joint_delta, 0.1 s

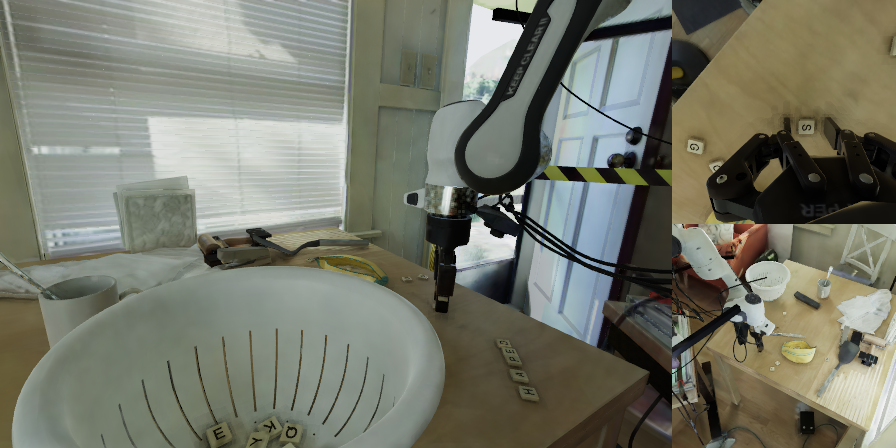R joints -3 20 -12 -144 12 163 -25, 435 -138 17, -1 0 -100, 1 100 0, 44. Camera 498 451 291, 23 -95 -23, -97 -24 2

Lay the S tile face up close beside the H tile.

R497507504502506509493499
